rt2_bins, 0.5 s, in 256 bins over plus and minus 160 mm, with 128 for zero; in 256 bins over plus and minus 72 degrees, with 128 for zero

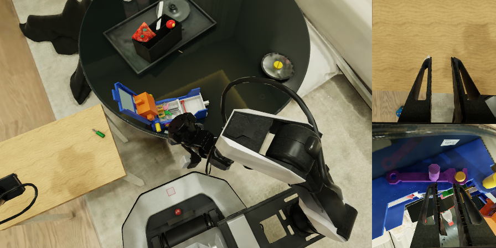R 387 -99 55, 67 19 -72, 12 92 37, 15. L 389 357 153, 58 4 -81, 6 -100 0, 21. Camera 157 -33 742, 31 -13 -94, -39 -92 0

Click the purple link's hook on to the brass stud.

0 128 136 131 97 133 127 217 128 128 128 128 128 128 199
